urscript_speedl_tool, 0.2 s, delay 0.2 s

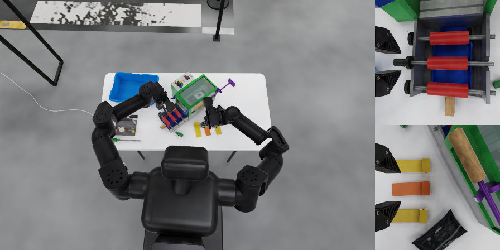R 130 1164 446, -3 98 19, 98 0 19, 50. L -168 1194 598, -4 98 21, -76 11 -65, 29. Camera 1294, 0 93 36, 100 0 0

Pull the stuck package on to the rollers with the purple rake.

speedl(in_tool([0.000, 0.000, 0.000, 0.00, 0.00, 0.00]), a=5) # right
rq_move(135) # right
speedl(in_tool([0.182, 0.017, -0.130, 0.87, 0.40, -0.70]), a=5) # left
rq_move(173) # left
